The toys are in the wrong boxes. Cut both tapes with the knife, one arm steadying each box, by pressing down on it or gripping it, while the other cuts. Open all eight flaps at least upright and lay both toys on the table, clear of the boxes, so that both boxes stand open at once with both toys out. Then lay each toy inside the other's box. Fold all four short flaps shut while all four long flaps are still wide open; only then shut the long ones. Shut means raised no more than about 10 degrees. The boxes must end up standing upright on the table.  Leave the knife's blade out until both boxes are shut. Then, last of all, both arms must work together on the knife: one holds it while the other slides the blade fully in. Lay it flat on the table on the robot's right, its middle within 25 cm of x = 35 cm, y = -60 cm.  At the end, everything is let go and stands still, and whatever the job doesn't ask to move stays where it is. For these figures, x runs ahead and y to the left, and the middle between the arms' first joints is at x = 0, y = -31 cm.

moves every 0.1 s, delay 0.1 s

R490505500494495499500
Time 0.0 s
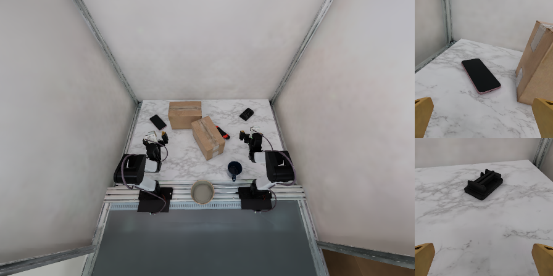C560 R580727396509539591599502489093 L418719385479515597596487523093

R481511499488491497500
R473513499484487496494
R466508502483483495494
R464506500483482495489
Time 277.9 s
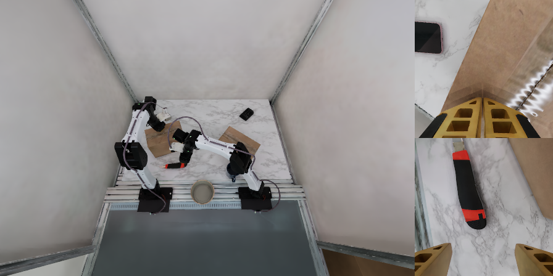C560 R466724345469595496508507599059 L430707386510598515572504431000

R476525483506488496500 L497504479489501500500
R473525482506488496500 L497500476487501500500
R478524483505489495500 L498497476487501500500
R488518489503493496500 L497489476488501500500
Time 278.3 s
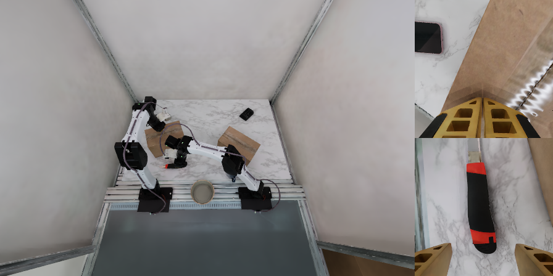C560 R457730340471596497497502600059 L430707386510598515572503431000

R499511496502496496500 L497482476489500500500
R504506500502498497500 L497479478491500500500
R504506500501499497500 L497481481492500501500
R504506500501499497500 L497487482492500501500
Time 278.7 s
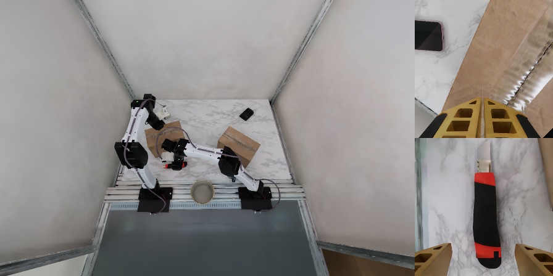C560 R455732338472596498493501600059 L430702386510599513572502430000

R505506499501499497500 L498490484493501500500
R504506499501499497500 L498491485493501500500
R503506499 L498490486494500500500
R503506498 L498490487494500500500
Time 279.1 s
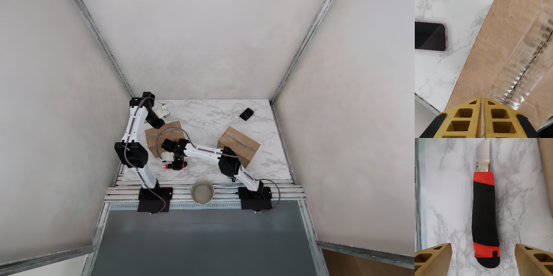C560 R455732338472596498493499600059 L430699386510599514572503431000

R502505498 L498490486494501500500
R502503497 L498493485494501500500
R502503497 L498496484493501500500
R501502497 L498498483492501500500
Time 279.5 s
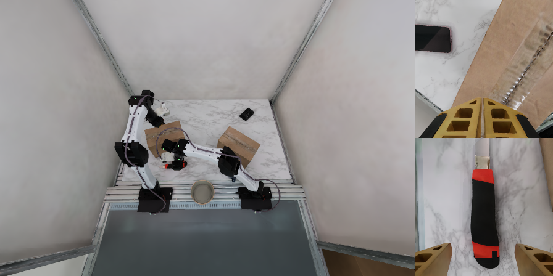C560 R455733338473596499492499600059 L430697388510598516572504431000

R501501498 L498498483493500500500
R501501499 L498498483493500501500
L498498483493501501500
L498498484494500500500
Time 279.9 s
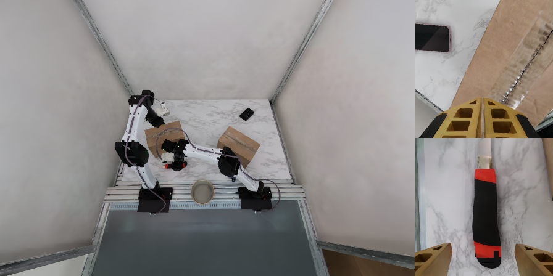C560 R455733338474596498492499600059 L430697387510598515572503431000

L498499487495500500500
L498500490496500500500
L499499493
L500499497
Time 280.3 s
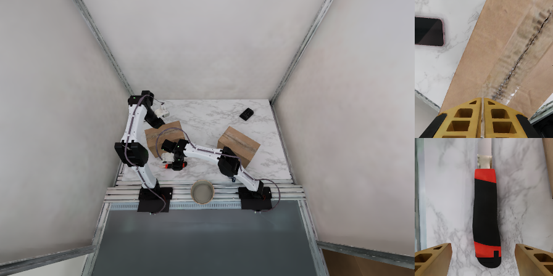C560 R455733338474596498492499600059 L430696384510599510572500430000

hold
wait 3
R499509501
R497517501
R495525502500499500500
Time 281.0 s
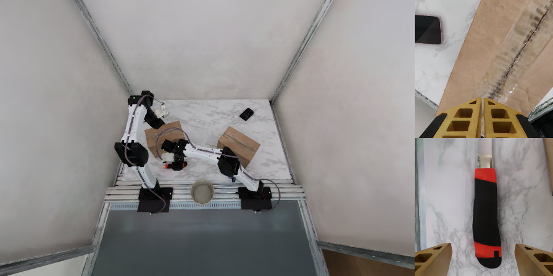C560 R456734338475597498492500600059 L429696383510599509572499430000

R492527503
R490518503501498503500
R488511504501499504500
R487508504502499505500
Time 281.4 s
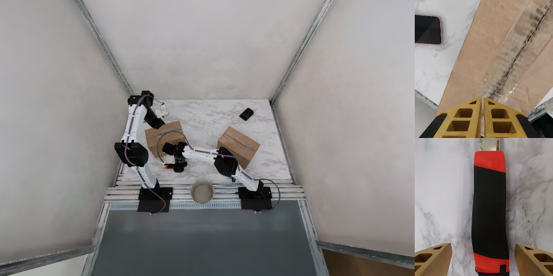C560 R457742337479598496492502600059 L429696383510599509572499430000

R487509503502499505500
R488509503502499505500
R489508502501499504500
R489508502501499504500
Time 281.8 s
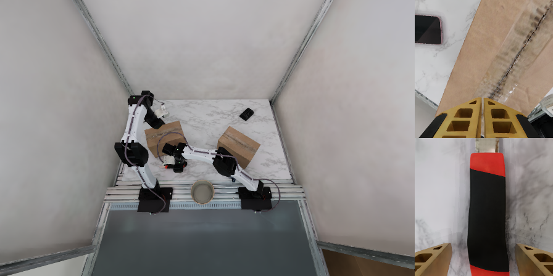C560 R455745338478597497491501600059 L429696383510599509572499430000

R489508502501499504500
R488507501501499504500
R489504501501499504500
R490502501501499504500
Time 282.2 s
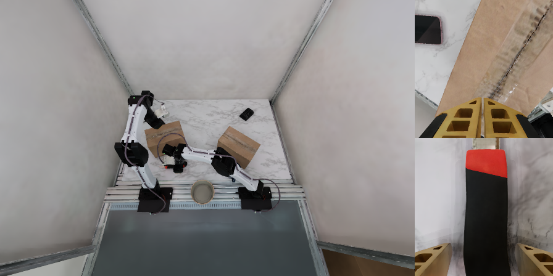C560 R455748338478598497491501600059 L429696383510599509572499430000

R490501501501499504500
R490501501501499504500
R490501501501499504500
R490501501501499504500
R491501500501499504500
R494501500501499502460
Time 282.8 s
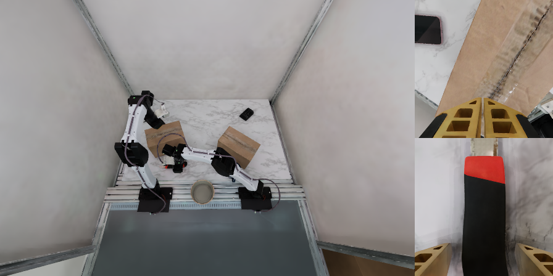C560 R454748338476597498491500600059 L429696383510599509572499430000

R497501499500500501460
R500501500500500500460
R501502500500500500464
R501501500500500500464
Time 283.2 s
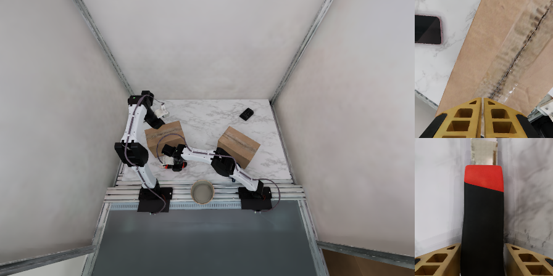C560 R452748338475597498490500600038 L429696383510599509572499430000

R501502500500500500464
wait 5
R501502500
hold
R501502500
R501502500
R501501500
hold
hold
hold
R502489499
R502477499
R499468501498504505490
R495459503497507510490
R495451504495512516490
R496443505493516521490
R497434504491518525490
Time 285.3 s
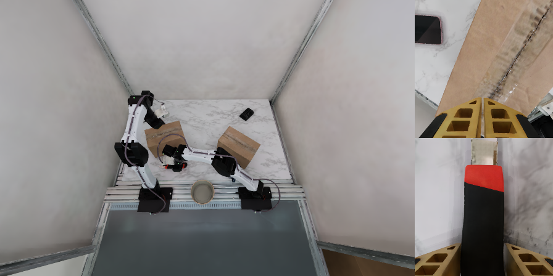C560 R453748337472596497494502600038 L429696383510599509572499430000

R495427510491520529490
R494422513491522532490
R489430513494517527490
R488431511493516527490
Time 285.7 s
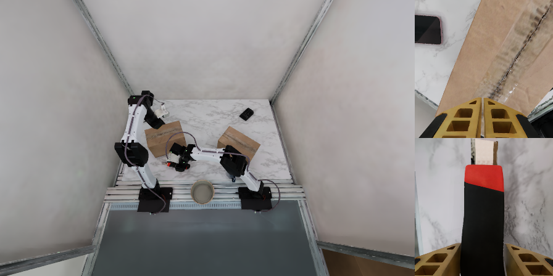C560 R458741336458591495511511599038 L429696383510599509572499430000

R490432509492516528490
R499432508490518529490
R500426511490520531490
R492429513494515527490
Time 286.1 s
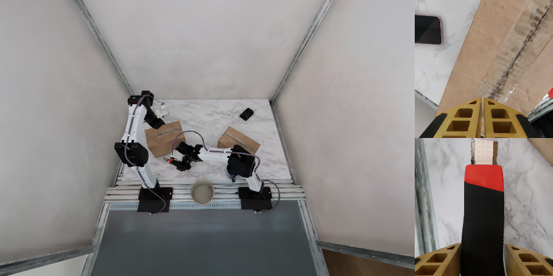C560 R460735336445584495523521595038 L429696383510599509572499430000

R490428513494515528490
R492430514493516529490
R500432514491518529490
R500429517490519531490
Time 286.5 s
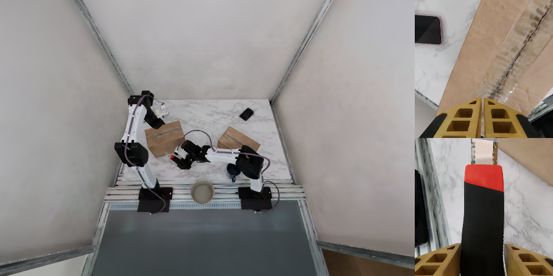C560 R462729337433574498533533588038 L429696383510599509572499430000

R497426519490520532490
R496427518490520533490 L511500496498497493500
R497428518490519533490 L521500492495493486500
R499429518491519533490 L531500489493490480500
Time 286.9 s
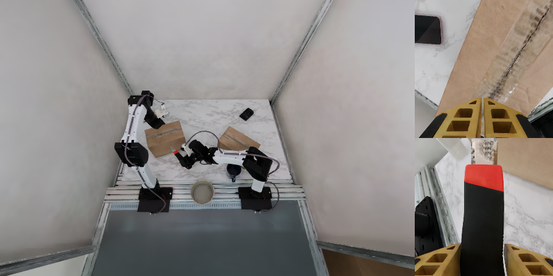C560 R465724339422563504543549576038 L430696383511599509572499431000

R500428520491520533490 L538500487492488476500
R502427521491520533490 L541500483489487474514
R503427522492521533490 L543500481488486473507
R505428524492523533490 L544497480488486472505
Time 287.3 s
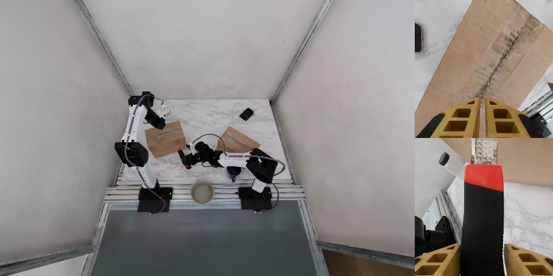C560 R467720341414550511545565561038 L438697382527596506577482439006

R506429526493524533490 L544494481488486472500
R508430527493524533490 L544491483489486472500
R509430527494524533490 L544490484489486472500
R511430526494524533490 L545490486489486472506
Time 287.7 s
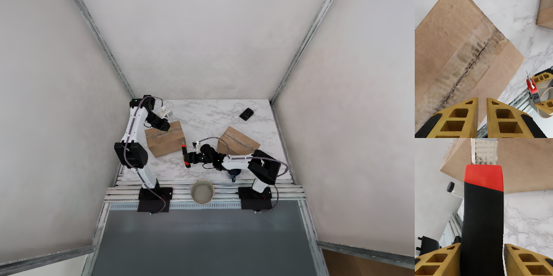C560 R470716344411538524545579542038 L447697378547588502578459454006

R511430525494524534490 L545489488489487471506
R513430524494525534490 L545487490490487471506
R514431523494525534490 L544486492490488471500
R515432520494524534490 L543484493490488470500
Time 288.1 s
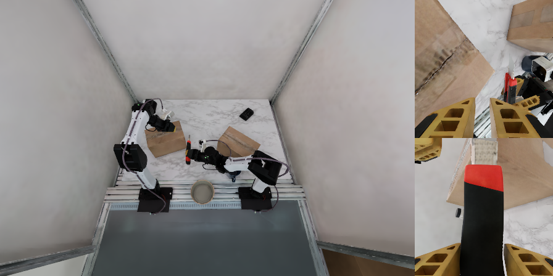C560 R474713350413528540540589524038 L456696375565576502573438470013

R515433519494524534490 L543482494490489470500
R517435519494524535490 L541481495490490470500
R518436519494524535490 L539479496490490469500
R519438518494523535490 L537477495490492469500
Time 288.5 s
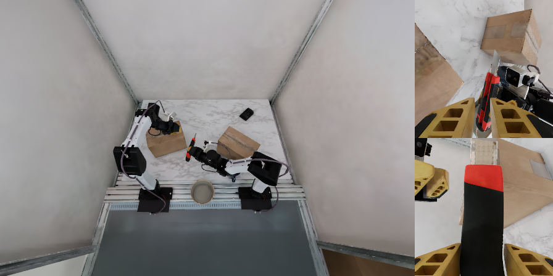C560 R477709353419518556527596508038 L466695374580560505560421485013

R519440517495522534490 L533477494490493471500
R516445514497518529490 L527478495493497476500
R517448513497517529490 L522481493494499480500
R517452512497516528490 L518485491494500482500
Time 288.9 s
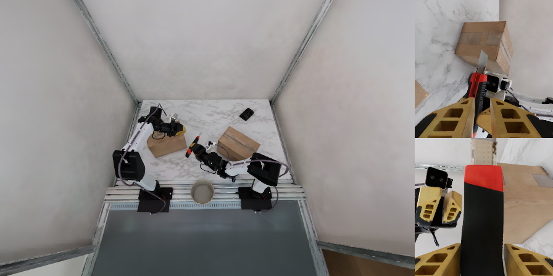C560 R481704357428509569511599498038 L473692374590542509543410498013

R516454511497515527490 L516489487494501485500
R513457508498513524490 L514490485495503487500
R511459506498511522490 L513490485496504488500
R509461505499509521490 L511492483497505489500
